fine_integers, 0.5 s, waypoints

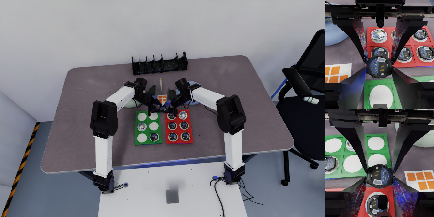R 386 -3 81, 4 69 -72, 100 -7 -1, 46. L 388 25 86, -6 -70 -71, -100 7 2, 45. Camera -169 34 919, 55 -2 -83, -6 -100 -1
38575,-272,8108,-18464,-17064,-7337,4605,38832,2506,8645,16965,-18066,6723,4540

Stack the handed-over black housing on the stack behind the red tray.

38575,-272,8108,-18488,-17122,-7349,3348,38844,2706,8645,17005,-18044,6777,6148
